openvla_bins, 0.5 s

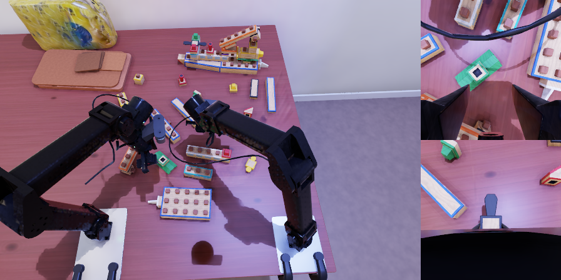R 9 -51 918, 6 -1 100, 99 10 -6, 31. L -176 47 802, 26 43 86, 18 86 -48, 49. Camera 851, 0 -47 -88

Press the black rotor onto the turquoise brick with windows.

113 167 101 128 129 132 0 93 114 114 129 115 106 143
